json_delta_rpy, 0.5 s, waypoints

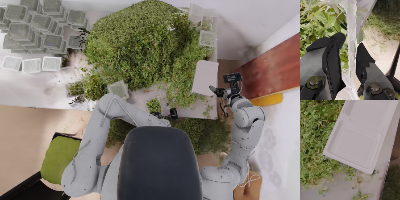R 455 -345 299, 76 22 -62, 27 -96 -1, 121. L 285 -21 51, 39 16 -91, -84 -33 -42, 9. Camera 181 9 1135, 19 2 -98, 7 -100 -1

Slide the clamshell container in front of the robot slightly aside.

{"left": {"position": {"x": -6.4, "y": -12.5, "z": -4.1}, "rotation": {"roll": 0.0, "pitch": 0.0, "yaw": 5.9}, "grip": 0.03}}
